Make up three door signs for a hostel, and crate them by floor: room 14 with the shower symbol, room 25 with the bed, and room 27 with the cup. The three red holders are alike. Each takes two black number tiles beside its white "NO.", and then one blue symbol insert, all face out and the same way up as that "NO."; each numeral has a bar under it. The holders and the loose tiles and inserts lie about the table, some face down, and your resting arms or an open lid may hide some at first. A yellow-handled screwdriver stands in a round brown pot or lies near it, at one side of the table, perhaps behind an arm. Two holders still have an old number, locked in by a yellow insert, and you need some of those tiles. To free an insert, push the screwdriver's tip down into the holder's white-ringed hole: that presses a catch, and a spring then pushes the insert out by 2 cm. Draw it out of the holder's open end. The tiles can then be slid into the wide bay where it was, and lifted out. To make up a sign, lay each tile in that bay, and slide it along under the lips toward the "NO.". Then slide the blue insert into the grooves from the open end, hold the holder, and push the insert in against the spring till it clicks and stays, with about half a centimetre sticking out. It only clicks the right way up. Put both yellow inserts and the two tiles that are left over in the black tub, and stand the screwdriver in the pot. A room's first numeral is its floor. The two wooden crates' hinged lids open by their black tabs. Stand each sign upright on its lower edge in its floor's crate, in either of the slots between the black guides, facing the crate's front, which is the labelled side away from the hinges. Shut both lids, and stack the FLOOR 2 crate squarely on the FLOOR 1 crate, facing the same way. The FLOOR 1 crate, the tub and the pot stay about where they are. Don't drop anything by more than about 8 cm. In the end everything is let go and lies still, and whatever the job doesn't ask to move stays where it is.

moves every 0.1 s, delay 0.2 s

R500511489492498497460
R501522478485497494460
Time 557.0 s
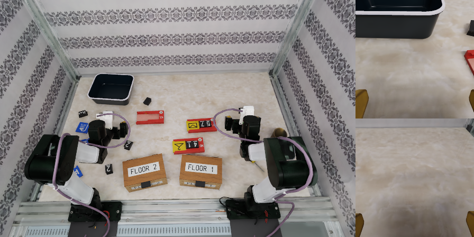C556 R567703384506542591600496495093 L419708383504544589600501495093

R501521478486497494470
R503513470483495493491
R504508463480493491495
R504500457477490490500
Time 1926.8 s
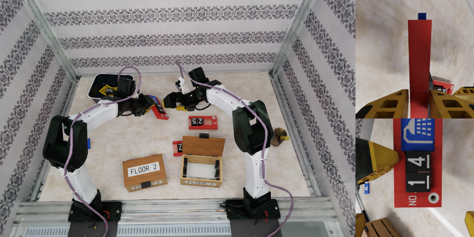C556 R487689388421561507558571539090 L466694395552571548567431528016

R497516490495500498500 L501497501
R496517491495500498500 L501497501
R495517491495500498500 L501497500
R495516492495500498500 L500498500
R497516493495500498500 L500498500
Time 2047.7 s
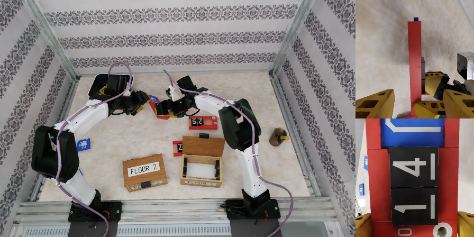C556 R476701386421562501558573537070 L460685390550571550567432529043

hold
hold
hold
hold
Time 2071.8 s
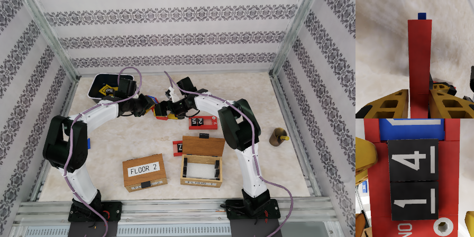C556 R475702385420560499555575537091 L466695395549572549568433531016

R499498504
R499499503
R499498503
R499498503
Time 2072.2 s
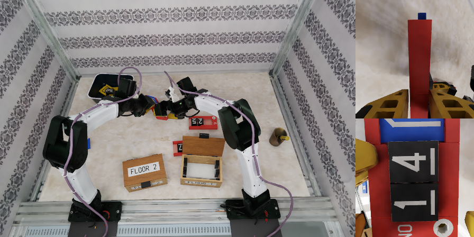C556 R475702385420560499555575537091 L466695395549572549568433531016

R499498502
R499497502
R499497502
R499497502
R499497502
R500498501
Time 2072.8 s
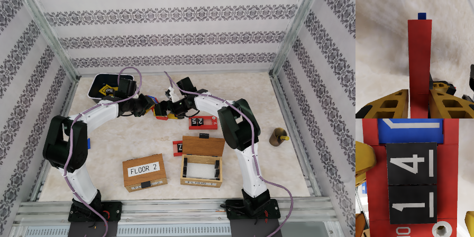C556 R475702385420559499555575537091 L466695395549572549568433531016

hold
hold
hold
R500500500499499499469
R500500500499500499469
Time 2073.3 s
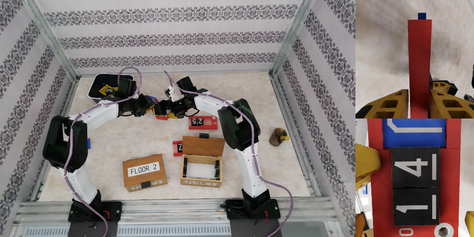C556 R475701386419559500555575537091 L466695395549572549568433531016

R501500499499500499484
R501500497499499500490
R501500497499499500490
R501500497499499500490
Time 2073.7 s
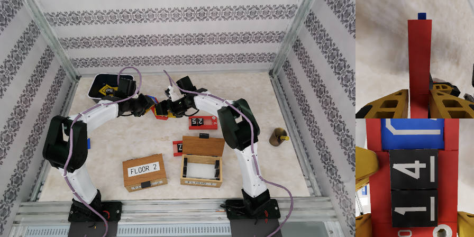C556 R475701386420560500555574538070 L465695395549572549567433531016

R501500498
R501500498
R501500497 L500501500500500500522
R501500498 L500501500500500500522
L500501500500500500515
R499497501
R498496503502500502490
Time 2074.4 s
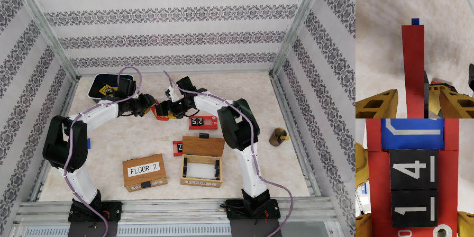C556 R475702385421561498556575536070 L466695395550572549567433531036

R498496503502500502490
R498495503502500502490 L492498493498500501500
R498496502 L486495487496500502500
R498496502 L481487480496500502500
R498496502 L477484476495500503500
R498496502 L477487476495500503500
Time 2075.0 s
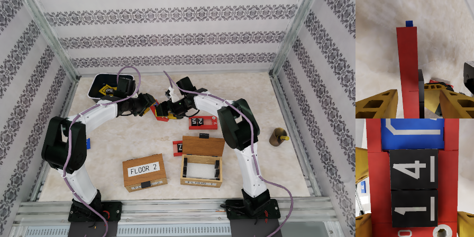C556 R475702385421561498556574536070 L464691394550571549567432530036

R499497500 L483496479494501503500
R500498500 L486500484495500503508
L489502487495499503508
L489500490497499503500
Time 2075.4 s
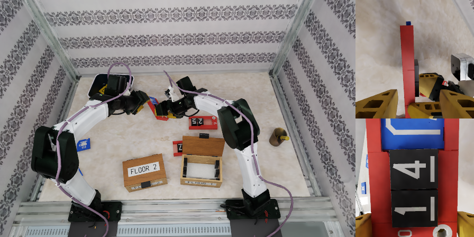C556 R475702386420560499556574537070 L460684391549570551566431530038

R500499498 L491502492497499502500
L493506495497499502500
L497512496496500503500
L499515497496500503500
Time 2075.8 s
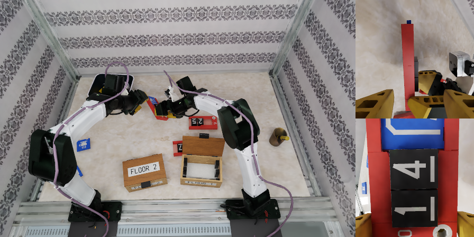C556 R475702386420560499555575537070 L458681389549570552566431530044

L501516498496500503500
L502518499496500503500
L501519500496500503500
L501519500496500503500
L501518500496500503500
L501518500496500503500
L501518500496500503500
L500516500497500502500
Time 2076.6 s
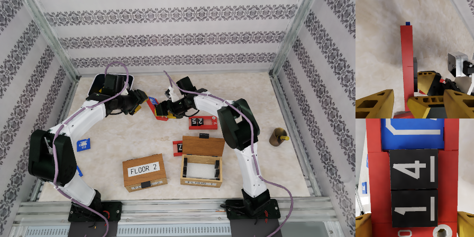C556 R475702386420560499555575537070 L459682389549570551566431530044

L499511500
L498505500
hold
hold
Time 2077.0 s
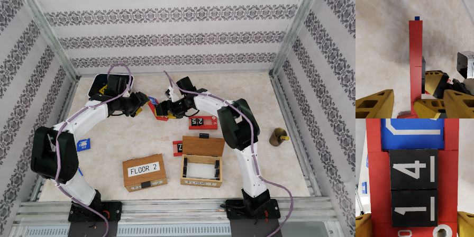C556 R475702386420560499555575537070 L459686389549572549567433532044

hold
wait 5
L505504505
L509508509501500498500
L512513511500500498500
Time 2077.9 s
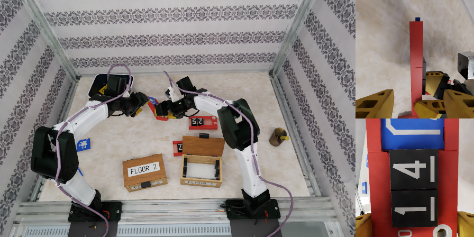C556 R475702386420560499555575537070 L459686389548572549567433532044

L513512510
L512509508500500498500
L510506506
L507503505
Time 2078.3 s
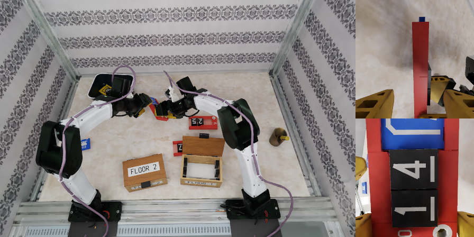C556 R475702386420560499555575537070 L462692392549573548568434531044

L506502505499499498500
L506503504
L506505504
L507503504
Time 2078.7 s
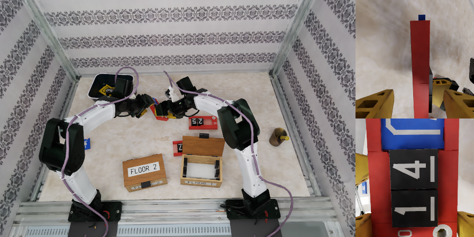C556 R475702386420560499555575537070 L463694393549573548568434530044

L507501505499498498500
L505499504
L504498503
L503495503
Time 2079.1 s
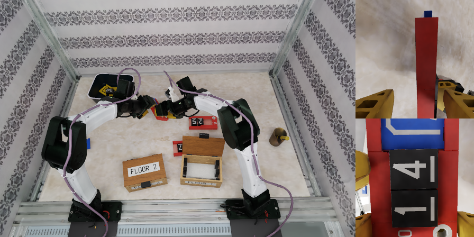C556 R475702386420560499555575537070 L464696393549573547569434531044

L503494503
L503494503
L503494503
L503494503
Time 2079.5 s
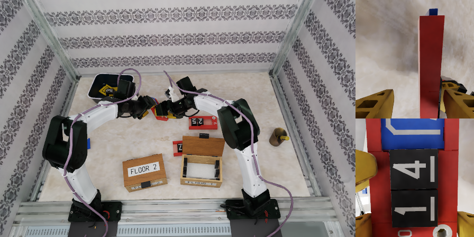C556 R475702386420560499555575537070 L464697393549574546569434532044

L502494504
L502494504
L502494504
L501496503
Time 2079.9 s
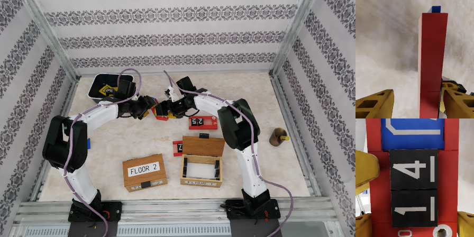C556 R475702386420560499555575537070 L465697393549573546567434533044

hold
hold
hold
hold
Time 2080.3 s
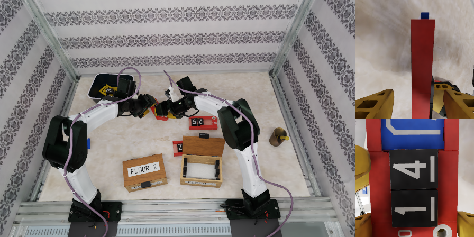C556 R475702386420560499555575537070 L465695394550573547567433533044

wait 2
L500500499500500500464
L500500499500500500464
L500500499500500500481
L499501499500500501493
L499501499500500501493
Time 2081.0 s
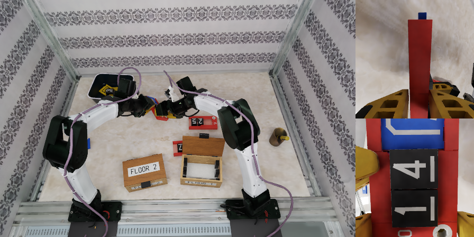C556 R475702386420560499555575537070 L466695394550572547567433532016

L499501499500500501493
L498501499
L499501499
R500500500500500500522 L499501499
R500500500500500500522 L499501499
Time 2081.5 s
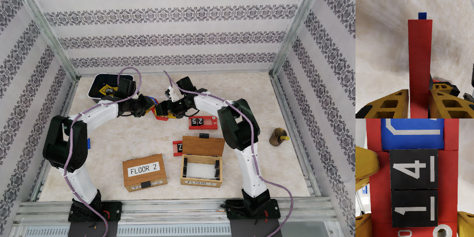C556 R475702386420560499555575537070 L466695394550572547567433532016

R500501500500500500515
R500504501
R500506501 L502499499
R500506501 L502499499
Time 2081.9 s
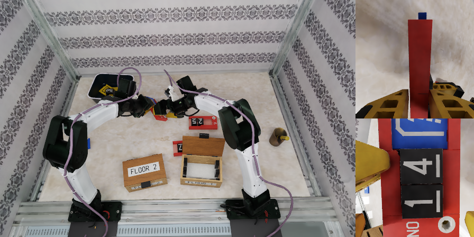C556 R475700385419559499554575538091 L465696394548574548568435534016

R511502499498500498500 L502499499
R522498497497499497500 L502499499
R533490496498500496500 L499495497
R540481497499502495500 L495492495
R540476496500503495500 L493489493
R527485493499502496500 L494489493
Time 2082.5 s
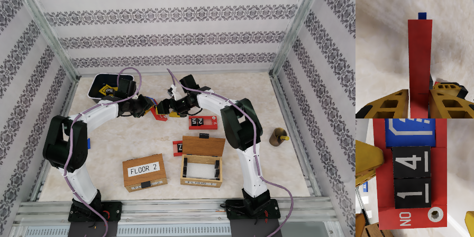C556 R481698387420560501556574537091 L465696394548574548568435533016

R519491492498503495500 L500484496502504497490
R515498493498504494500 L504479501505505496490
R515498495498506494500 L507476504507505495490
R514497497499506494500 L507475506507505495490
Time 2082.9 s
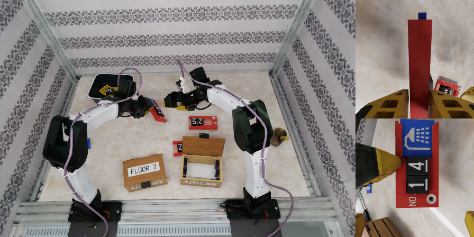C556 R487689388420559505556573539091 L465697393549574546569435532016

R508502498499505495500 L507475508507504495490
R504509498497504495500 L507476510508503496490
R501515497496503495500 L507477512508502496490
R499516498496503495500 L507477514508502496490
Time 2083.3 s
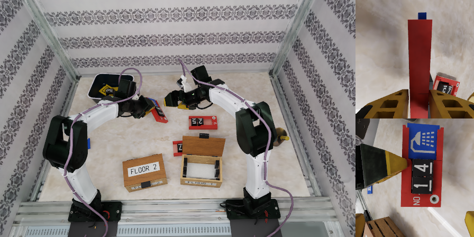C556 R488686387420560508558572540091 L466696392551574545569434530016

R497517498497502496500 L507477516508502496490
R494519498497502496500 L507478516508502496490
R494519497497501496500 L507480515507502496490
R496519498497502496500 L506484513506502496490
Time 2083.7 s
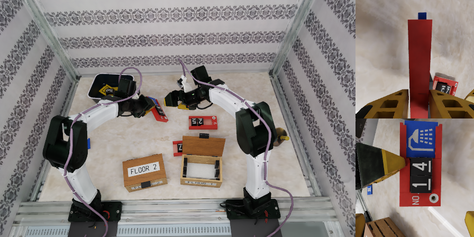C556 R488686387420560508558572539091 L466695393551573546569434529016

R499519500497502496500 L506486511505502496490
R500519501497502495500 L505486511505502496490
R500518501497502495500 L505485511505501496490
R500518501497502495500 L505485511505501496490
